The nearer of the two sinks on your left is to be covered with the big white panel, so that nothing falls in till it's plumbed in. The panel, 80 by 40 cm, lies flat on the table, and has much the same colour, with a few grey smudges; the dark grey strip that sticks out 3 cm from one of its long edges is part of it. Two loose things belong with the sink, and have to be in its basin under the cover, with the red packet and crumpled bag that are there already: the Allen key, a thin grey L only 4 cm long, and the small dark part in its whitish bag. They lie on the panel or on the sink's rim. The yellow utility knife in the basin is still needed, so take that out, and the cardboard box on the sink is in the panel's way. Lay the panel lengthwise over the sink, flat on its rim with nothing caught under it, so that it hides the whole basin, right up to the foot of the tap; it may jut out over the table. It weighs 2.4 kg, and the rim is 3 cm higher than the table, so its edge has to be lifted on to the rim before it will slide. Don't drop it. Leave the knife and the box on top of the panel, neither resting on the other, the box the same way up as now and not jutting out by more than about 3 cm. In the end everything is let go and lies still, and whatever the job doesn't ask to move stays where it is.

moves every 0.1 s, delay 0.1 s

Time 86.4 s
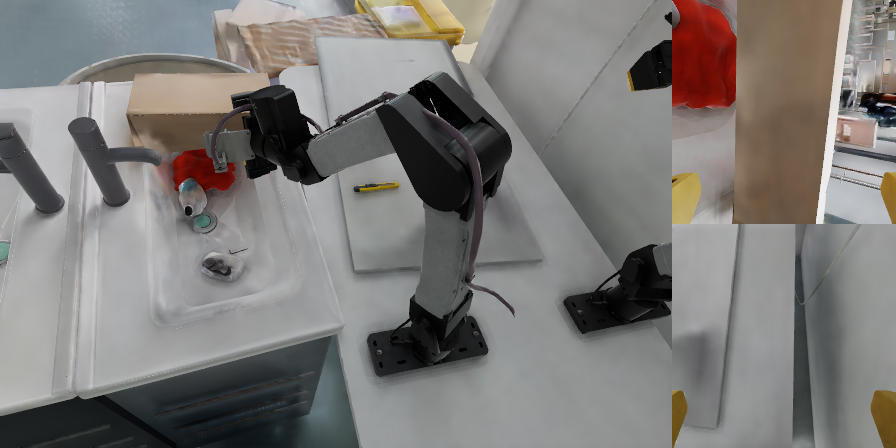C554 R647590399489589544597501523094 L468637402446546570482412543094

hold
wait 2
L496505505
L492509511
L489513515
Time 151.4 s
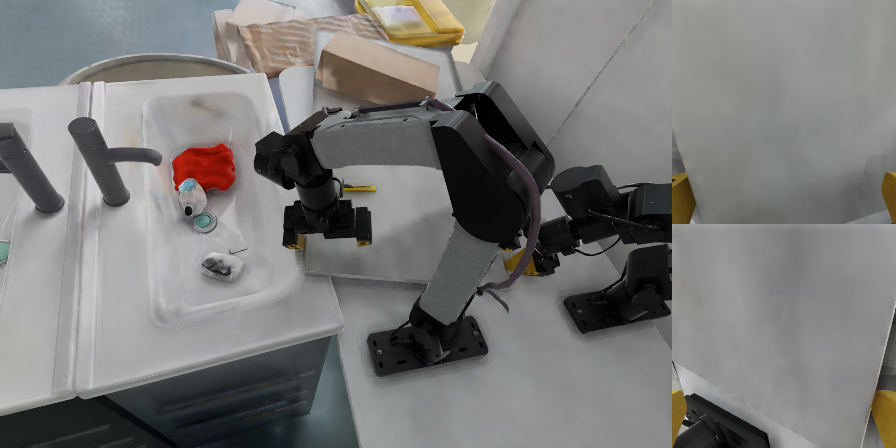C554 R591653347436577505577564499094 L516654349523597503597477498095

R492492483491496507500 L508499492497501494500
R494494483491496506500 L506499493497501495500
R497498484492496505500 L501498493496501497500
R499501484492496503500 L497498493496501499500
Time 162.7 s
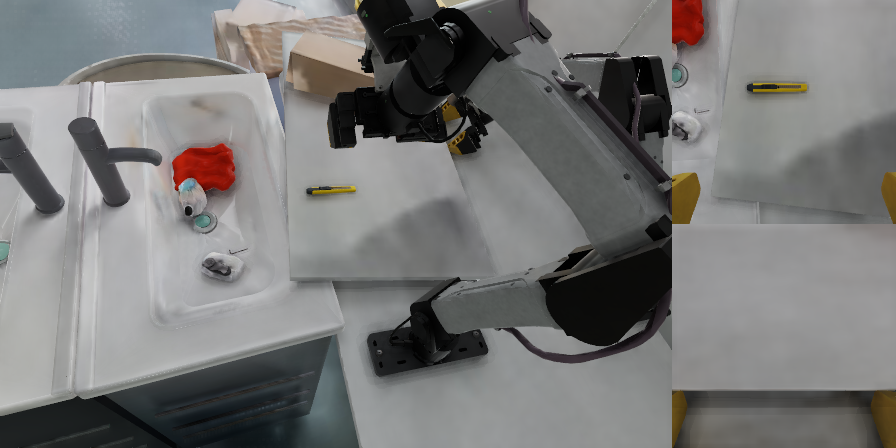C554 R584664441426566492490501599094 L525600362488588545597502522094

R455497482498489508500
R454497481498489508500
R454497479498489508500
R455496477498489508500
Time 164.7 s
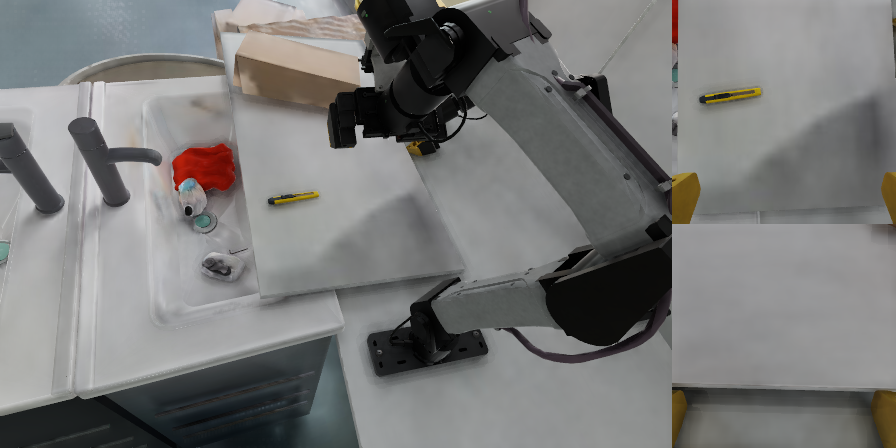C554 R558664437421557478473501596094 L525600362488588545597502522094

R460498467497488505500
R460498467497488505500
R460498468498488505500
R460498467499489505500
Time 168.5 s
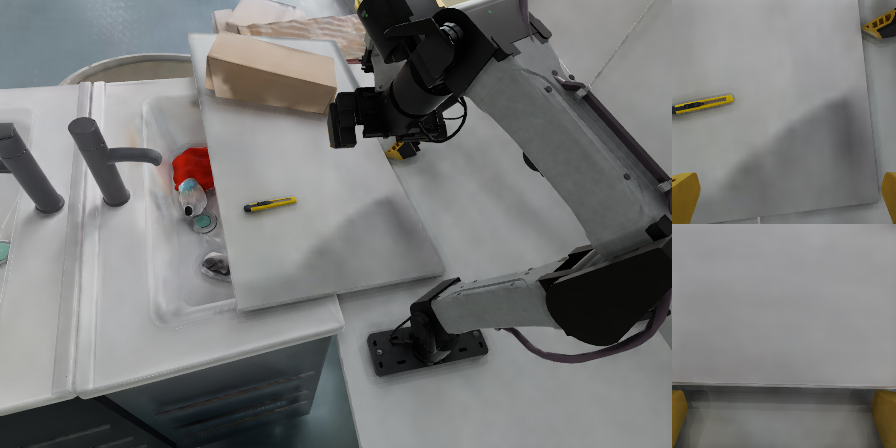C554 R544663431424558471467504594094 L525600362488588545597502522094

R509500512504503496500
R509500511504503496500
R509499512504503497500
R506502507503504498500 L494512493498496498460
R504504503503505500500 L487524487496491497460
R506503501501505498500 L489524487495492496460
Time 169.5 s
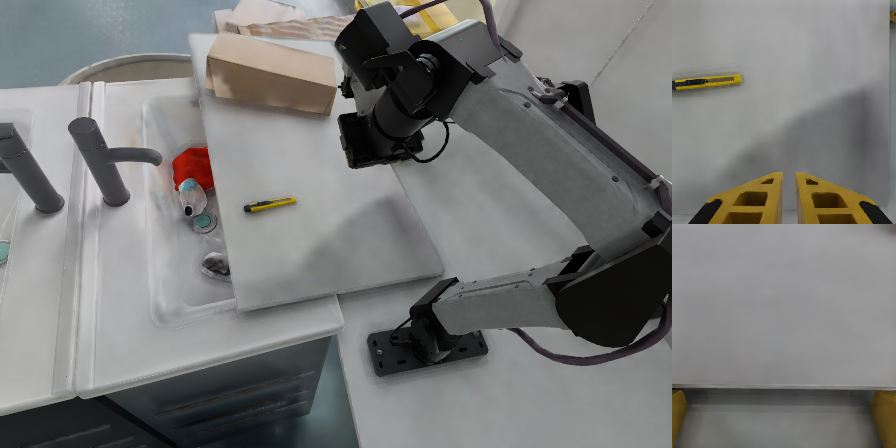C554 R544664431421555474469501595094 L520609358487591540594499533003

R513525503497505490500 L481539476491484495500
R514527502497506489500 L482539477491485494500
R512527503497506489500 L482542477490484494500
R512527502497505489500 L482545477490484493500
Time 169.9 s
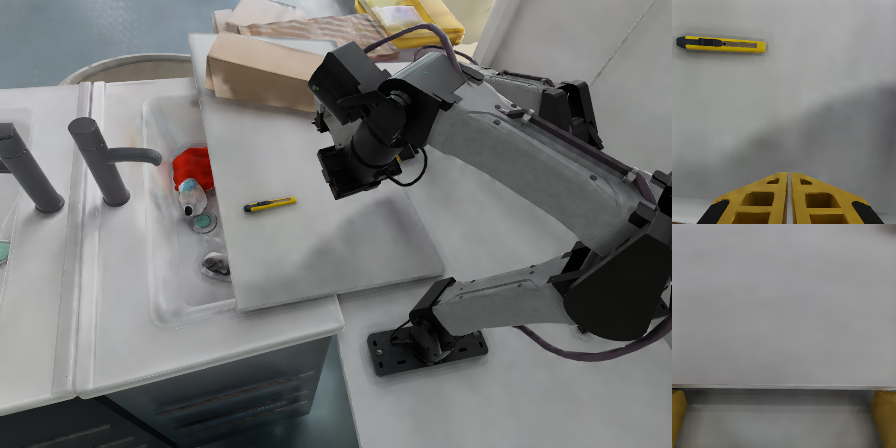C554 R544664431420555474469501595094 L515619352484593533588498547000

R511526503498505489500 L486542478490485493500
R509523503498505490500 L487543479490485492500
R508520503499505491500 L488544481490485493500
R508519504499505491500 L492538483491487493500
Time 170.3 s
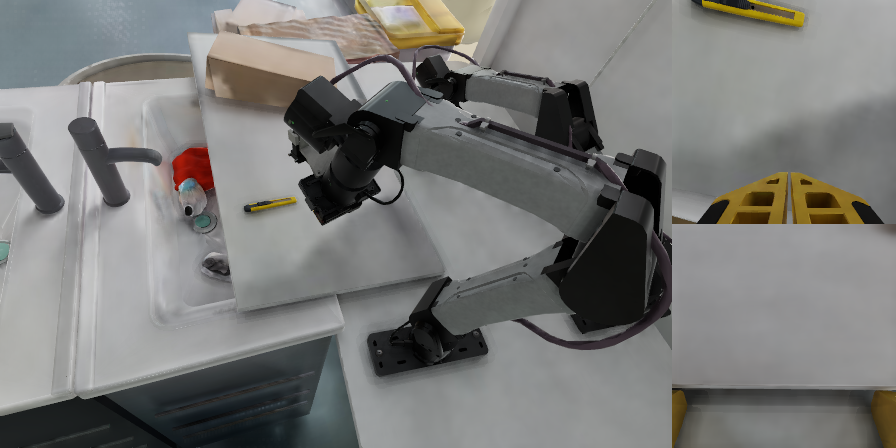C554 R544664431420555474469501595094 L509630348484596525581498559000

R508517503499504492500 L495536485491487493500
R507515503499504492500 L495533487492488495500
R506513504499504493500 L496533487492488494500
R506512504500504493500 L499528486493490494500
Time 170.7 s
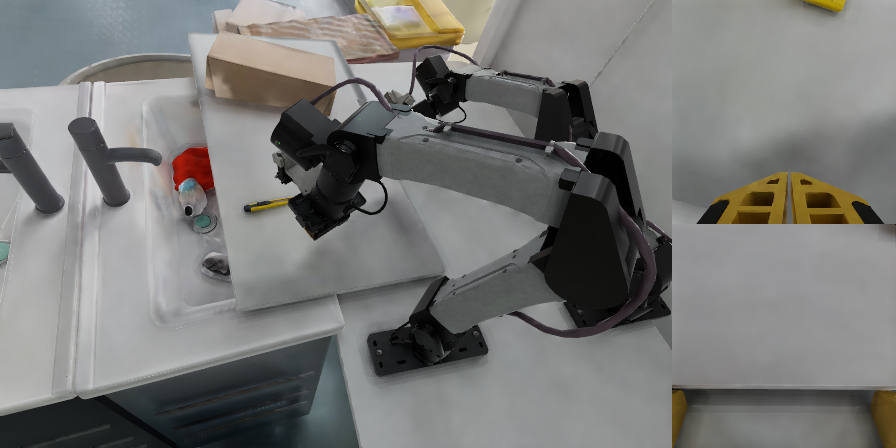C554 R544664431420554474469501595094 L506638347486597519575498566000

R506512504500504493500 L498524487493491495500
R506513504500504493500 L499522488494492496500
R507513504500504492500 L500522489494493496500
R507513504499504492500 L501521488494493496500
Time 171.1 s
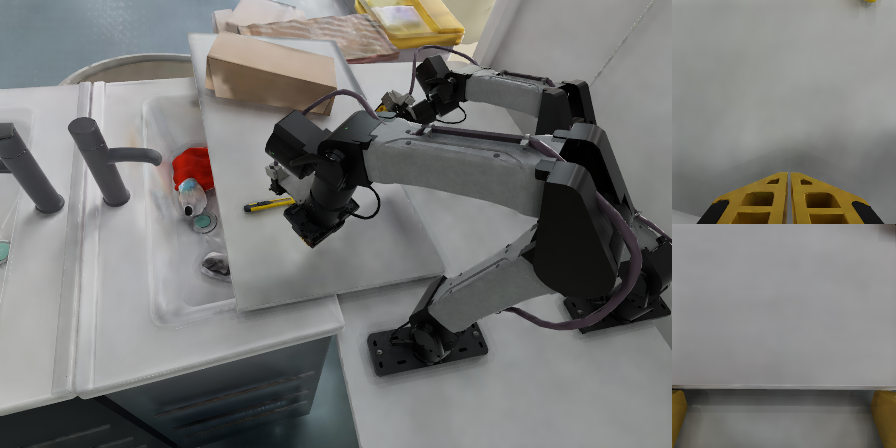C554 R544664431420554474469501595094 L505643346487598515570499571000

R506513504500504493500 L501521488494494495500
R506512505500504493500 L501520489494494495500
R506513504500504493500 L501520489494494496500
R506513504500504493500 L501517489495495496500
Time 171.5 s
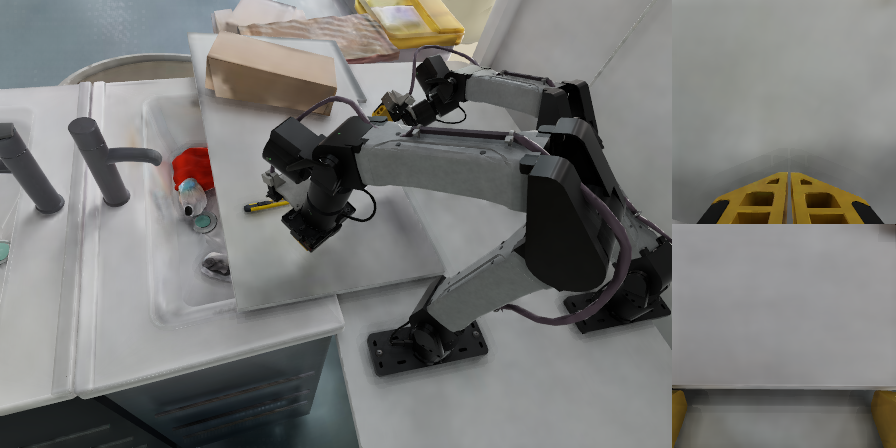C554 R544664431420554474469501595094 L504646345488598513568499574000

R507513504500504492500 L503514489495496496500
R507513504499504492500 L503512490496497497500
R506513504500504493500 L503512490496497497500
R506512505500504493500 L503512490496497497500
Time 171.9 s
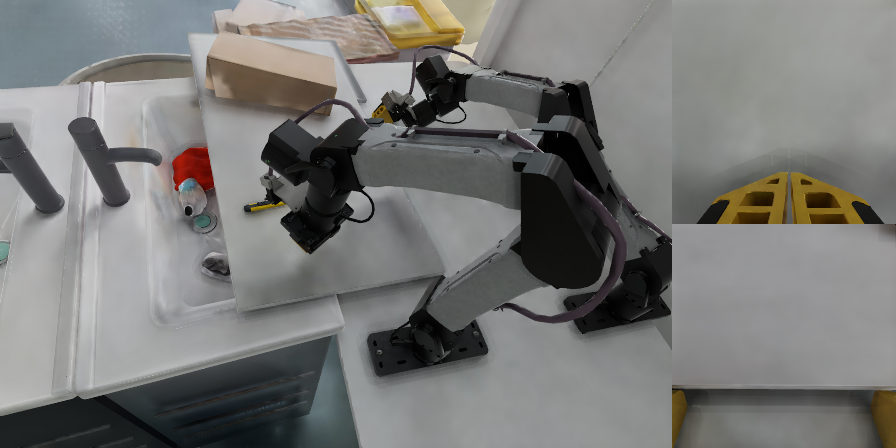C554 R544664431420554474469501595094 L504647345488599512567499575000

R506513504500504493500 L503511490496497497500
R506513504500504493500 L503511490496497497500
R506513504500504492500 L503511490496497497500
R507513504499504492500 L503511490496497497500
R506513504500504493500 L503511490496497497500
R506512505500504493500 L503511490496498497500
R506513504500504493500 L503511490496498497500
R506513504500504493500 L502509492497498497500
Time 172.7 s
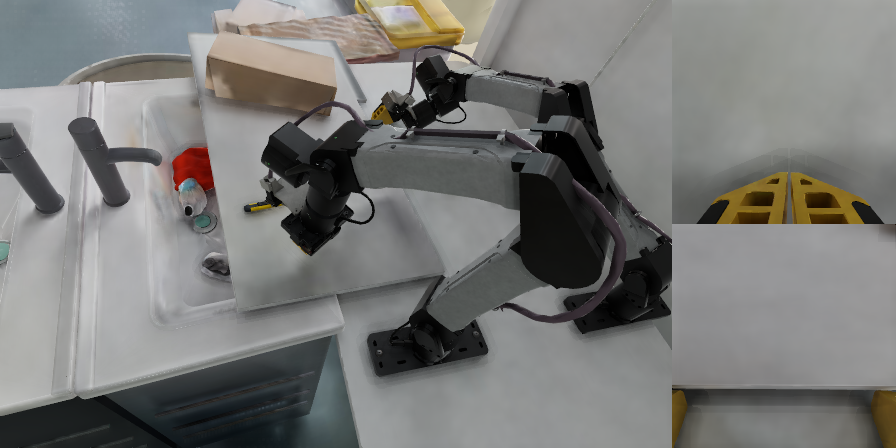C554 R544664431420555474469501595094 L504648344488599511566499575000

R506513504500504493500 L502508493497498498500
R507513504500504492500 L502507494497498498500
R507513504500504492500 L502507494497499498500
R506513504500504493500 L502507494497499498500
R506513504500504493500 L502507494498499498500
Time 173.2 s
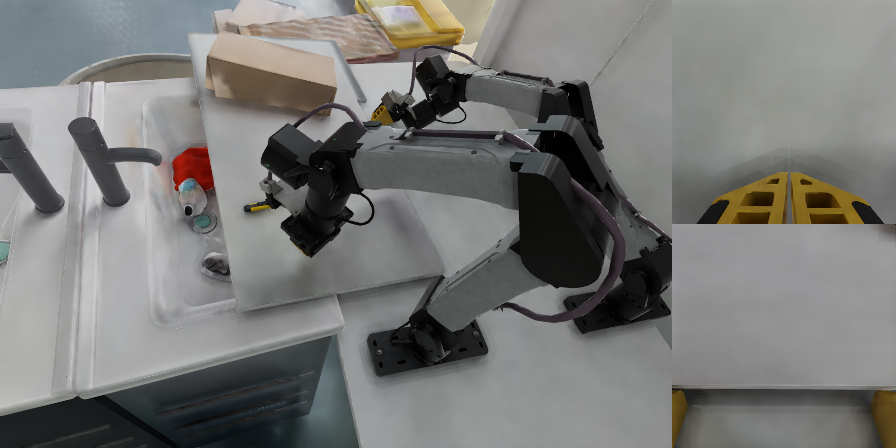C554 R544664431420555474469501595094 L504648344488599510565500576000

R507513504500504493500 L502507494498499498500
R507513504500504492500 L502507495498499498500
R507513504499504492500 L502506495498499498500
R506513504500504493500 L502506495498499498500
R506512505500504493500 L502506495498499498500
R506513504500504493500 L502506495498499498500
R506513504500504493500 L502506495498499498500
R507513504500504492500 L502506495498499498500
R507513504500504492500 L501504496
R506513504500504493500 L500502498
R506512505500504493500
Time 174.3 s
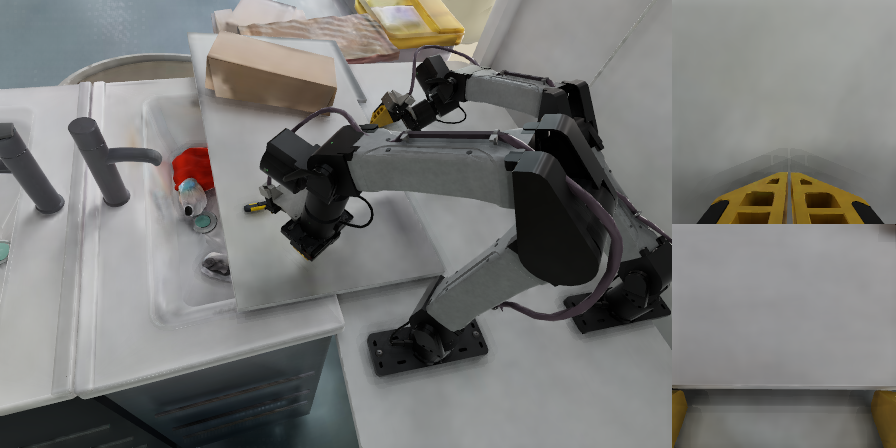C554 R544664431420555474469501595094 L505650343490599509565500576000

R507513504500504493500
R505513503500504492500 L503508498498500498500
R503513501499504492500 L505515497498500497500
R499510498499503493500 L508519495497500496500
R495508495500502495500 L509518495497501496500
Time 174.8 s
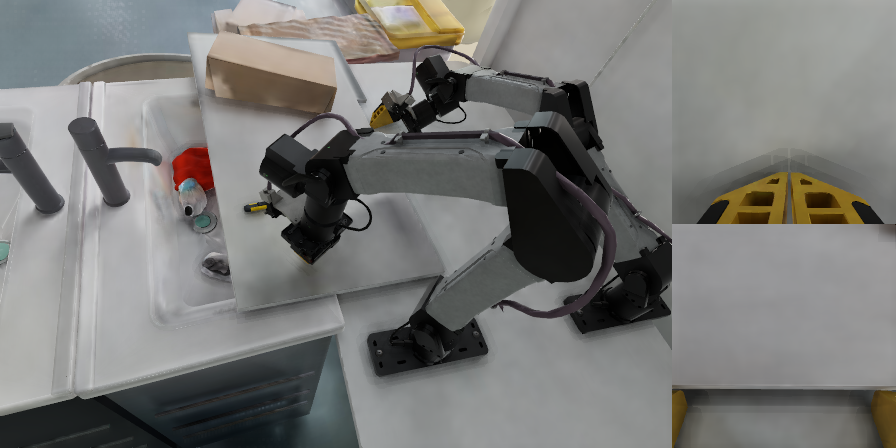C554 R544664431420554474469501595094 L506653342492599507564500576000

R487505487499499497500 L510515494497501496500
R481502479499496498500 L512517493496501494500
R473499469498492501500 L507516490495499495500
R465496459498489503500 L502514488495498496500
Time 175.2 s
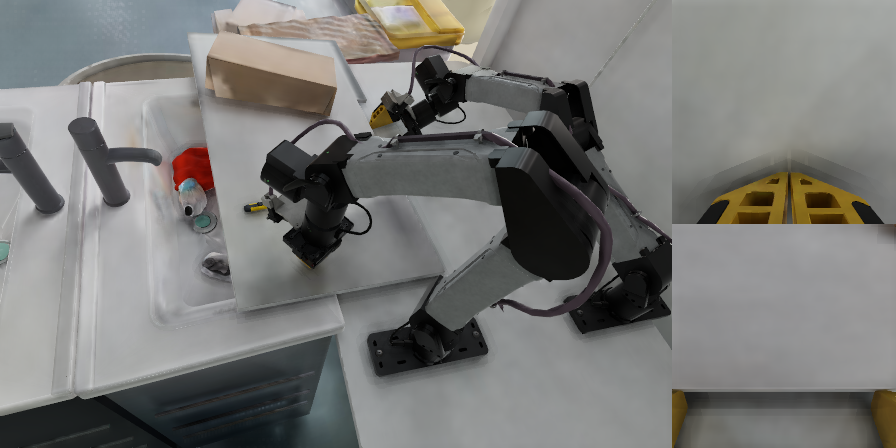C554 R543664431420554474470501595094 L506654342493600506564500576000

R462496458498490503500 L494511489496497498500
R460496456498490503500 L487507490497497499500
R458496454498489503500 L486507490496498500500
R459496452497489503500 L489508490495499500500
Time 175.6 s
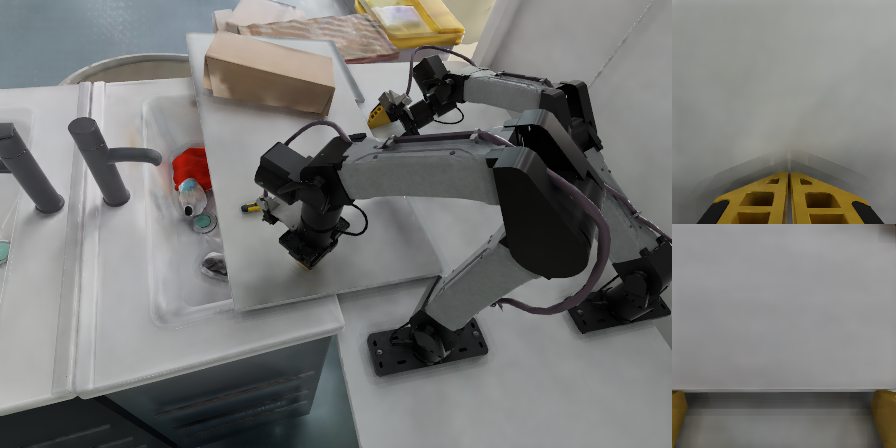C554 R541664430420555474470501595094 L504654341493599508562498578000

R460495452497489503500 L491509491495500499500
R459495451497489503500 L491510491495499499500
R457495449497489503500 L491510490495499500500
R456495448497489503500 L491510490495499500500
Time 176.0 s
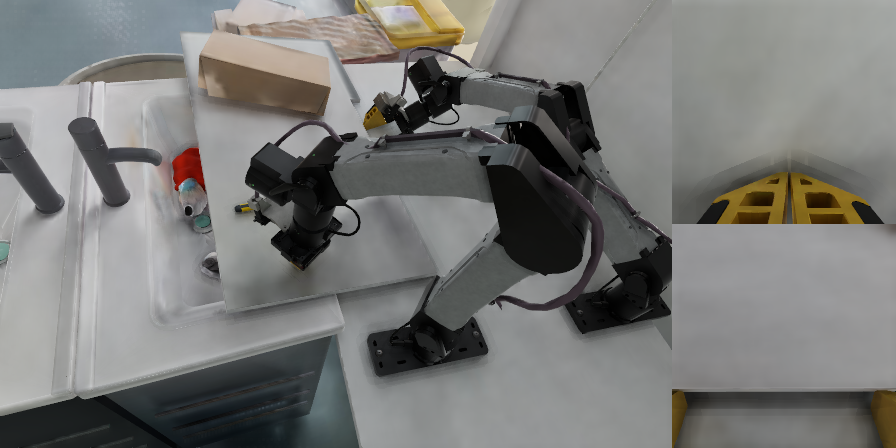C554 R539664429420555475470501595094 L501654340492599508561498579000

R454495445497489503500 L490511488495499499500
R454494444497489502500 L490511487495499498500
R453493443498489502500 L489511485495499497500
R460491450498491501500 L486506486496499499500
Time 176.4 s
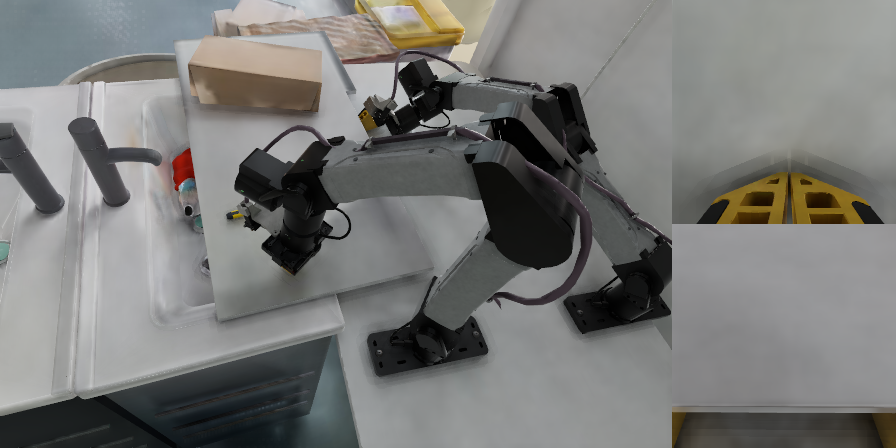C554 R532664424420554473468501595094 L497655338491599506558500581000

R500500500500500500500 L500500500500500500500
R500500500 L500500500500500500500
R501499502 L503500502
L503500501
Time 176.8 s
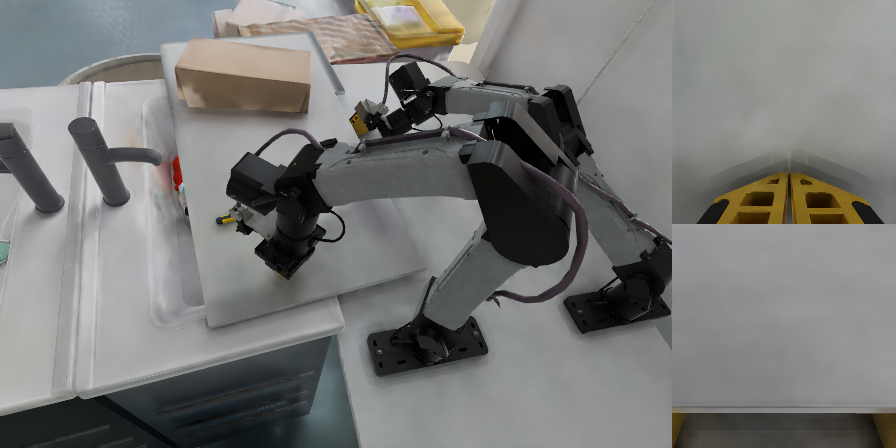C554 R528664420420553471466501594094 L495655336490599505556502583000

R502500502 L503500502
R502500502 L503500502
R502500502 L503500502
R502500502 L503500501
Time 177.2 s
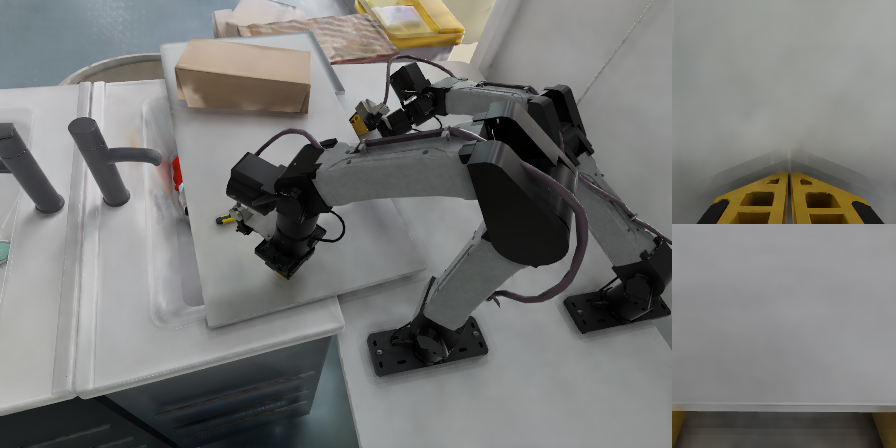C554 R528664420420552471466501594094 L495655336490599505556502583000

R502500502 L503500501
R497497497502500495500 L505503500501500499500
R492494493503500491500 L507506499502500497500
R484489487504497495500 L510508497501500497500
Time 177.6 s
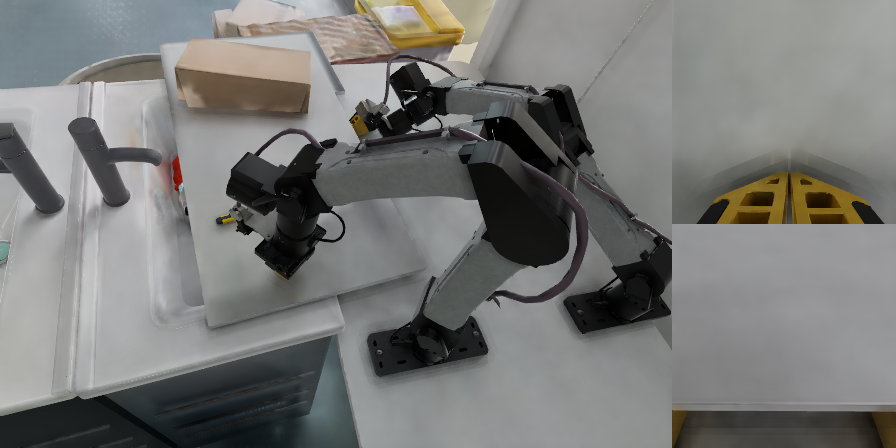C554 R529664420421554470466502594094 L495655336489599505556502583000

R476487481504494502500 L513510495500500496500
R470484472501491507500 L507512492498498495500
R465481465500490509500 L501513489497497494500
R461481462499490509500 L492511486497496495500
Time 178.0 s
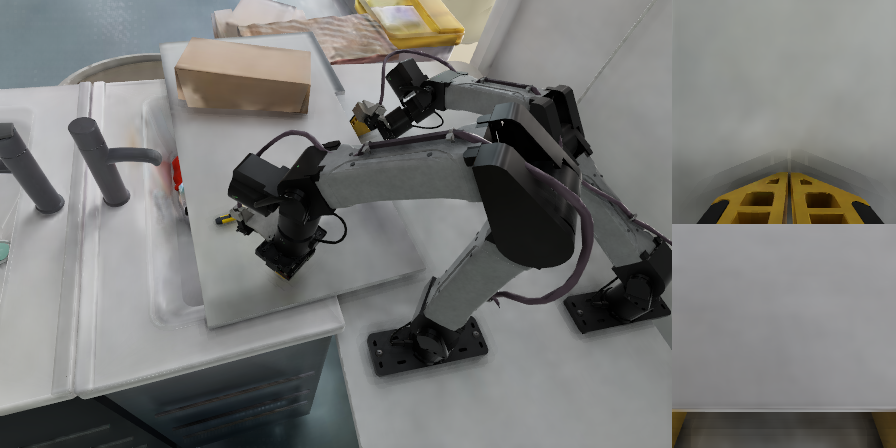C554 R529664419425560472467502594094 L495655336488599506556502583000

R458481458498490509500 L483509484496496496500
R458480457498490509500 L483509483496496496500
R500500500500500500500 L500500500500500500500
R500500500 L500500500500500500500
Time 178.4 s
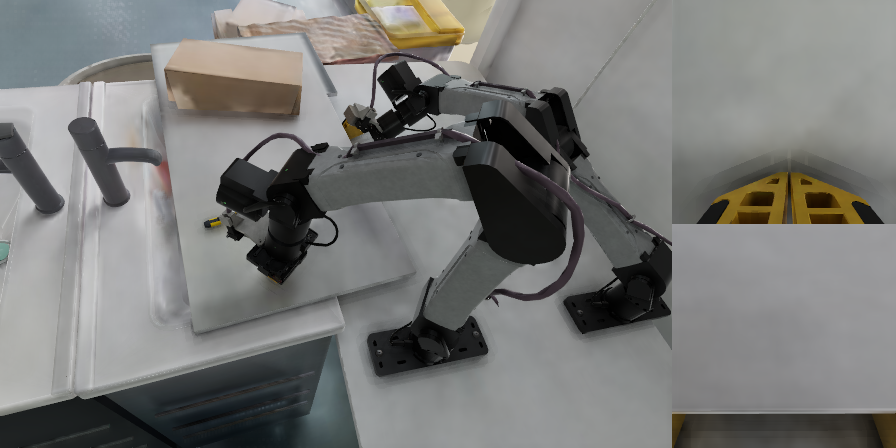C554 R524664416425561473467501594094 L491655334488599505552502586000

L510500504
L510501504
R501499502 L509501504
R501499502 L507500503
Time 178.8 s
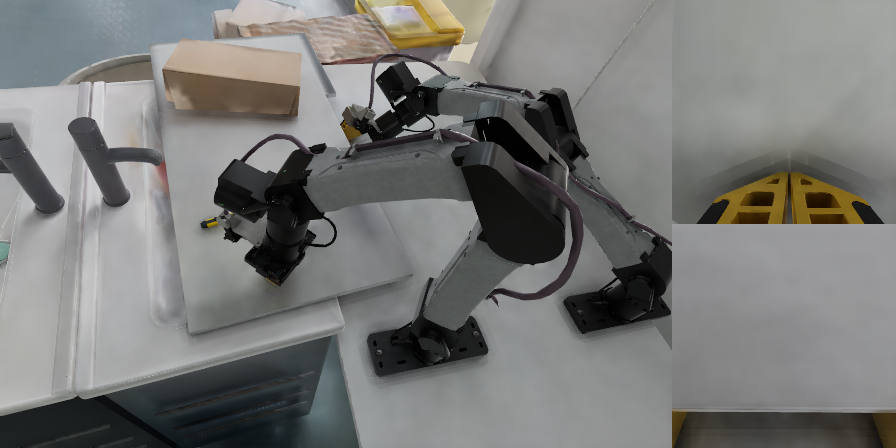C554 R523664416425561473467502594094 L491655333487599504551503586000

R501499502 L507501503
R501499502 L507501503
R496496496500498503500 L509503503501502497500
R490492491500497505500 L511506502501502495500
R485489482499494506500 L512508501501502495500
R480485474499492507500 L514509500500502494500
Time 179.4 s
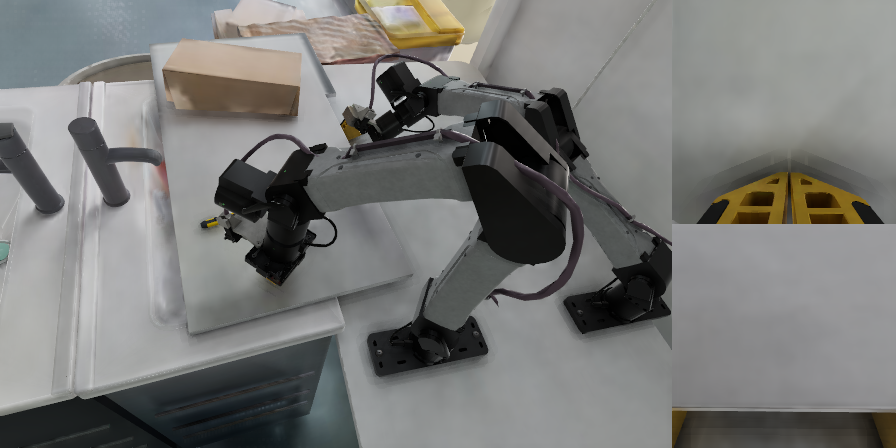C554 R523664416425560472466502594094 L491655333487599504551503586000

R476483468499490508500 L510509499500501494500
R472481463499489509500 L506508497500500494500
R470480461499489509500 L502508497500500494500
R468481460499489509500 L499508496500499494500
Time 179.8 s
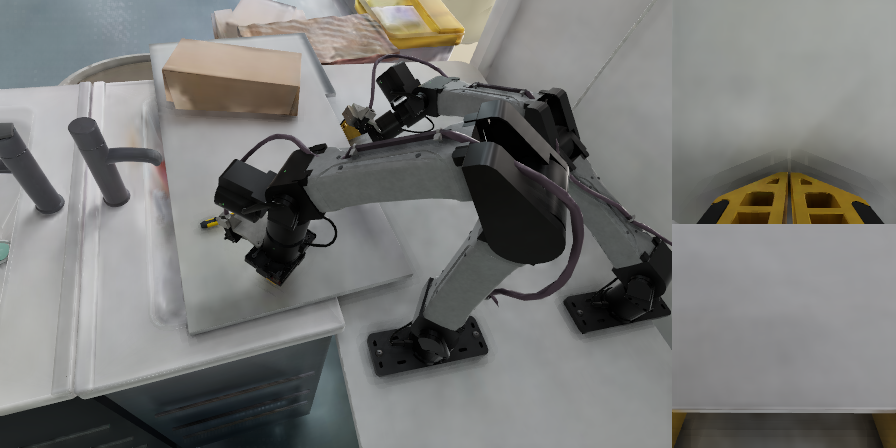C554 R523664416424559472467502594094 L491655333487599504551503586000

R468480459499489508500 L497508495500499495500
R467480459499489508500 L497509495500499495500
R467480459499489508500 L497509495500499495500
R467480459499490509500 L496509494500499495500
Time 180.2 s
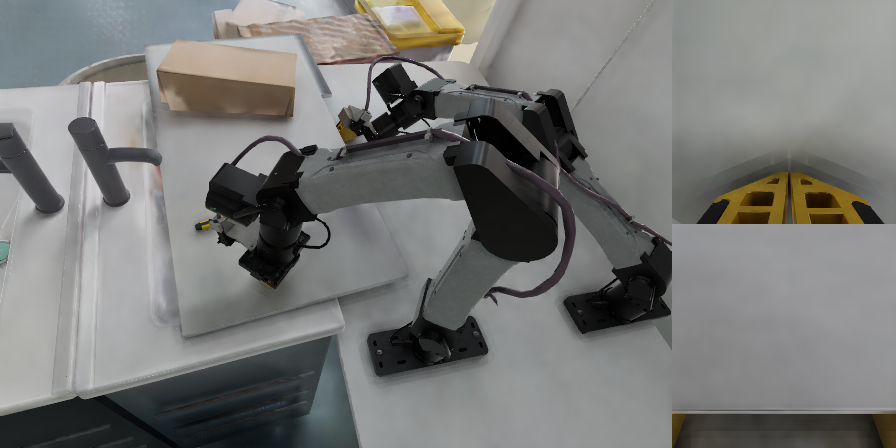C554 R521664414424559472467502594094 L489655332488599504549502587000

R466480460499490509500 L496509494499500495500
R467480459499490508500 L496509494499500495500
R500500500500500500500 L500500500500500500500
R500500500 L500500500
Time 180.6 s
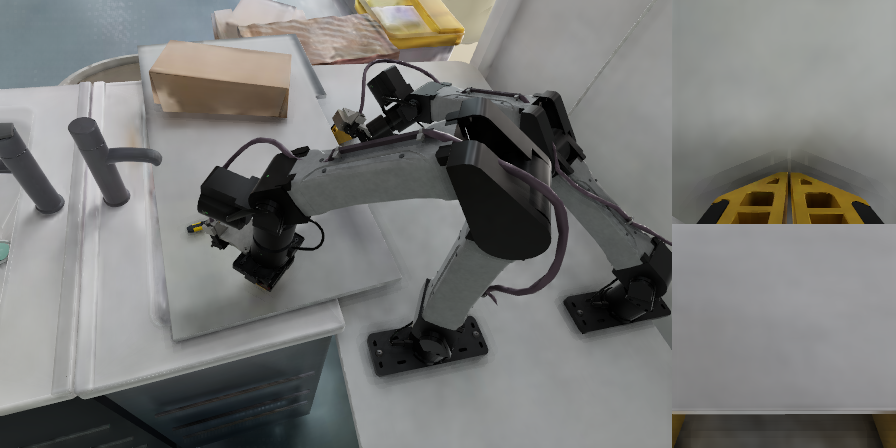C554 R518664412424559473467501594094 L487655331489599504547502588000

hold
L502501500
R496497497 L502486501501503501500
R493494495499499502500 L502471501502506502500
R493494495 L500469501502506503500
R489491488499497503500 L492456507505509508540
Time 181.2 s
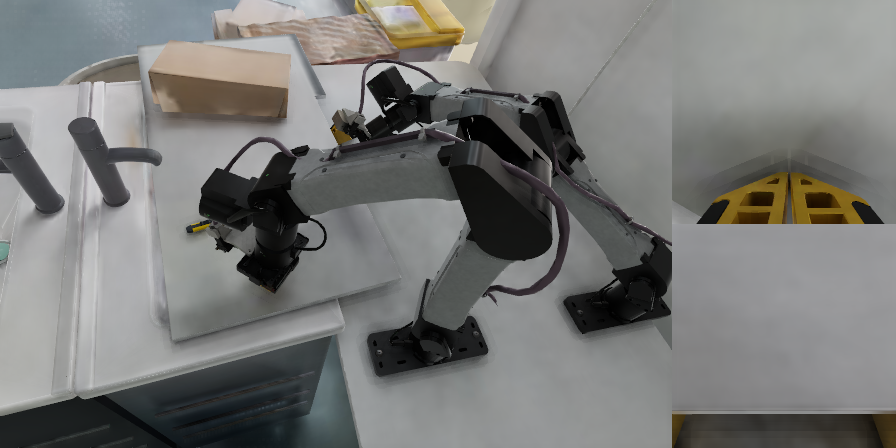C554 R517664411424559473467501594094 L490654329493600502548501588000

R486489482499495505500 L492448510506510509540
R482486476499493506500 L496442512507512509540
R482486476499493506500 L494454512507510509540
R478484471499491506500 L502459518507511509540
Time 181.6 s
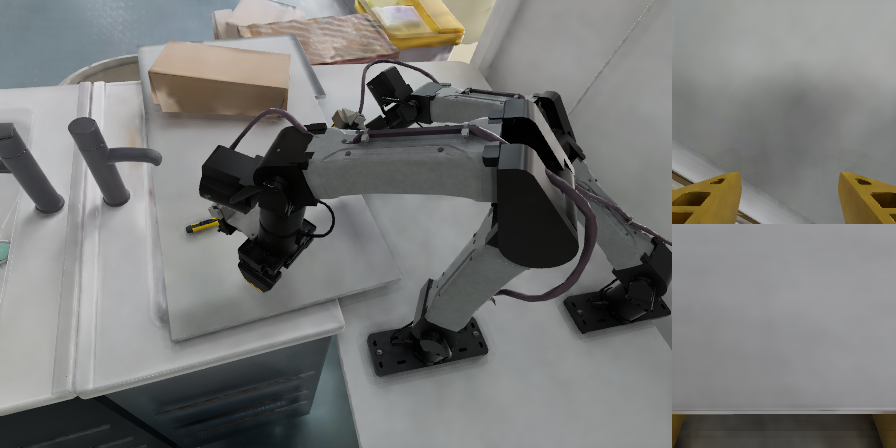C554 R517664411424558473467501594094 L491642330491599504554501584059

R474482467498490507500 L513461522507512507525
R470480463498489509500 L520456526507513507509
R471481464499489510500 L511461524508510508500
R470481464499490509500 L513463524508510508500
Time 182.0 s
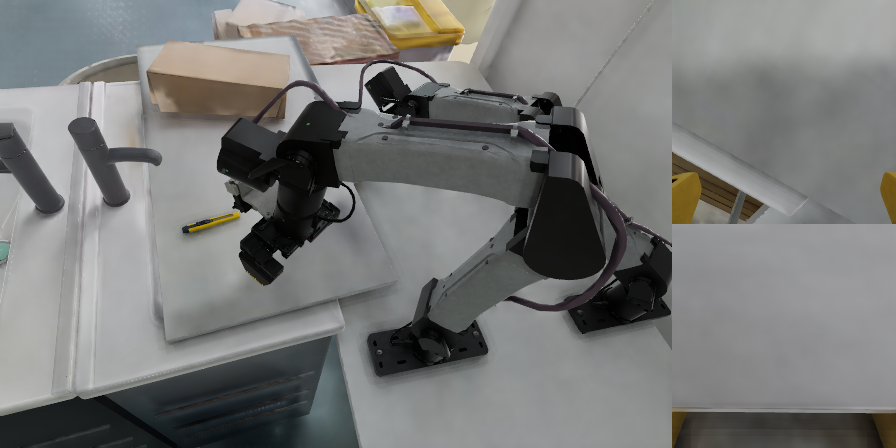C554 R516664410424558472467503594094 L496634333489599507561501579093

R469481465500490509500 L519464525507510507500
R469481467500491509500 L525460529508511507500
R471481469501491509500 L516464524508508507500
R470482470501491509500 L517465523508507506500
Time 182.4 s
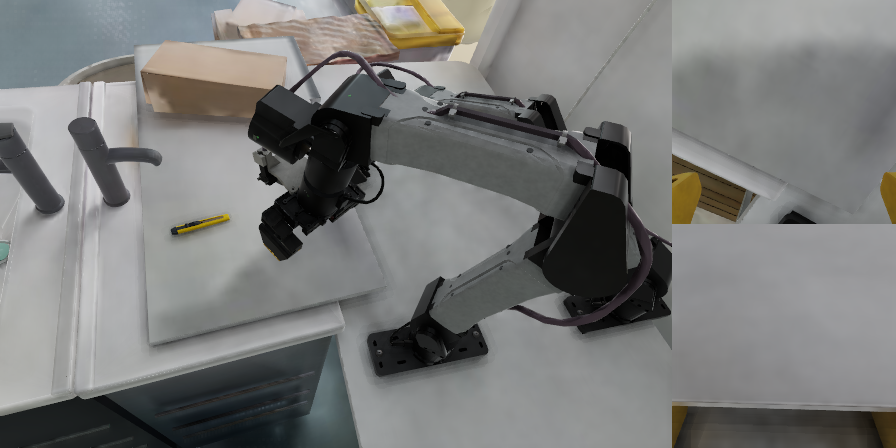C554 R513663407424558471467504594094 L503627338487598511569501572093

R469481470502491509500 L522465524507507505500
R468481470502491509500 L528460527508509506500
R471481471502491508500 L519465521508506506500
R469481469503491508500 L519466520508505506500
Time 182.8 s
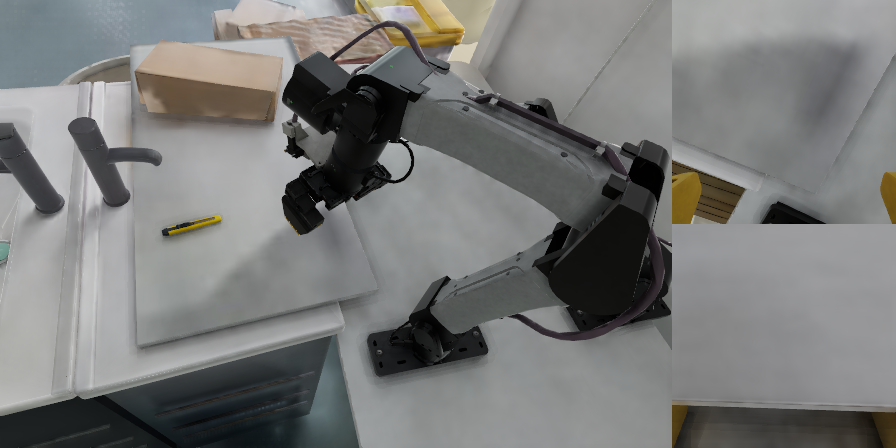C554 R510663405423557470467505594094 L511620345486598515576501565093

R467481468503492508500 L523466521507506505500
R470481470503492508500 L519469517507505505500
R466481467503492509500 L509475510506502505500
R461481464504492509500 L503482505505500504500
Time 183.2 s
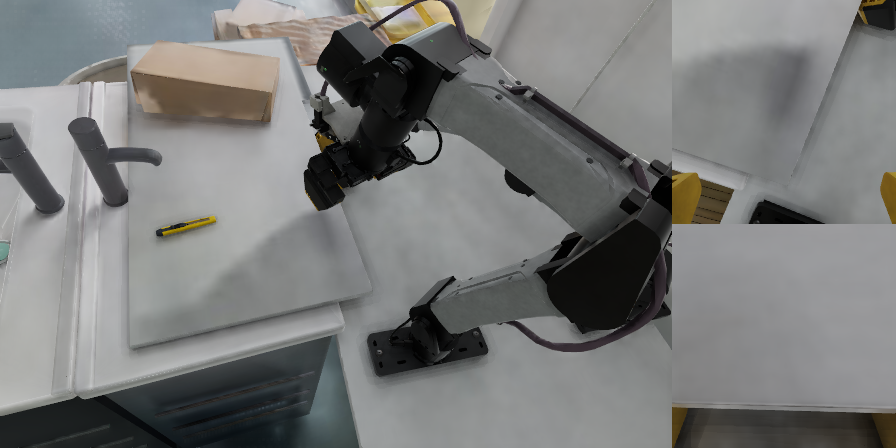C554 R508663405423557471468506595094 L518614350485597520580500560093

R462481463504491509500 L501485504504500504500
R464481461502491508500 L501485503504501504500
R466480458501491508500 L501485503504501504500
R466480457501491508500 L501485504504501504500
